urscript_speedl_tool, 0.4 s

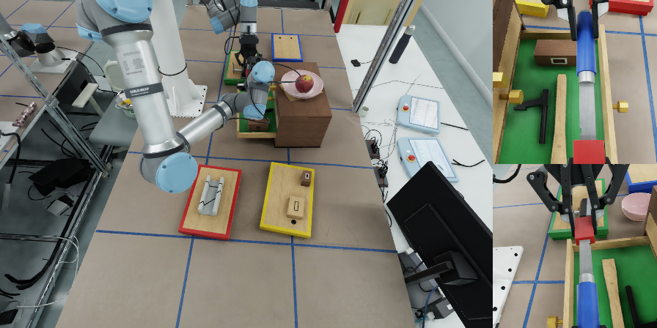R 22 764 946, -14 77 63, 99 17 2, 23. L 19 775 1103, 0 90 -43, -100 -1 -1, 29. Camera 1006, 1 82 57, 100 -1 0

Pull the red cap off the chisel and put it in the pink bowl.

speedl(in_tool([0.000, -0.001, 0.000, 0.00, 0.00, 0.00]), a=5) # right
rq_move(255) # right
speedl(in_tool([-0.015, 0.000, -0.007, 0.00, 0.00, 0.00]), a=5) # left
rq_move(255) # left
